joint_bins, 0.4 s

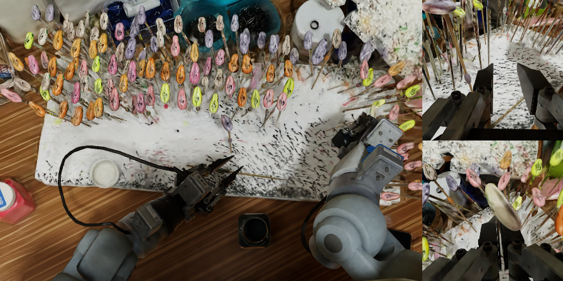R joints -85 62 4 119 52 -1 63, 383 -266 242, 71 -33 -62, -55 -81 -20, 3. L joints 79 -65 0 -88 -5 -12 21, 331 -35 165, 54 -78 -33, -82 -57 0, 25. Camera 112 26 1210, 25 -2 -97, -8 -100 0

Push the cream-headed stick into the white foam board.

123 119 116 137 116 105 116 0 129 121 133 122 136 138 121 63
